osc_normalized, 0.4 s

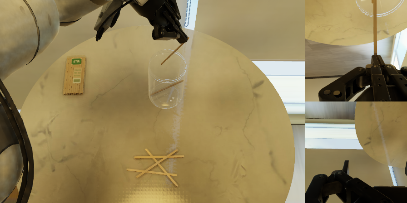R 342 -362 376, 45 1 -89, -1 100 1, 88. L 564 -67 291, -12 -58 -81, 98 -21 0, 4. Camera -3 -2 958, 51 0 -86, 0 -100 0

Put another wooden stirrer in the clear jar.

[0.000, 0.000, 0.000, 0.000, 0.000, 0.000, -1.00, 0.004, -0.001, -0.001, 0.002, 0.009, 0.001, 1.00]
